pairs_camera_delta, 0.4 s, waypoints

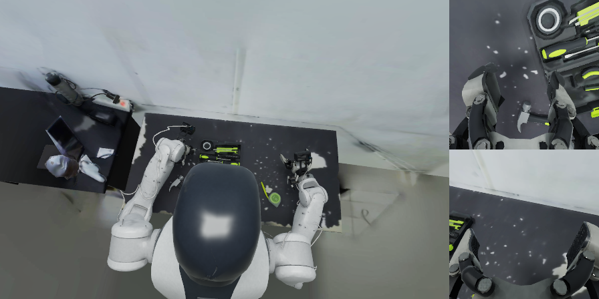R 336 11 1102, -20 -80 56, 98 -17 10, 120. L -188 -9 1169, 17 -5 98, 91 40 -14, 61. Camera 1252, 1 -33 -94

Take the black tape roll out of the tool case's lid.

L: position x=+80 y=-33 z=+68 rotation rx=-12.5 ry=-6.8 rz=+5.7 grip=-2
